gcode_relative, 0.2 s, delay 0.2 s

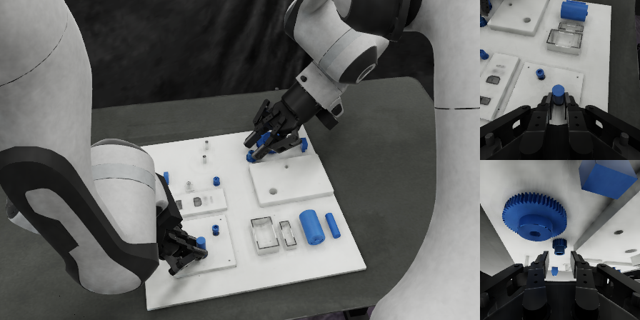R 552 -156 43, -18 74 -64, -97 -23 0, 31. L 329 5 41, 14 -61 -78, -97 -23 1, 15. Camera -107 9 720, 67 -13 -73, -19 -98 0

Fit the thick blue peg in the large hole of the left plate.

T1 G91 G1 X0.0 Y0.0 Z0.0 A0.0 B0.0 C0.0 S0.0
T2 G91 G1 X-0.7 Y0.7 Z0.9 A-1.0 B-0.1 C0.4 S28.4
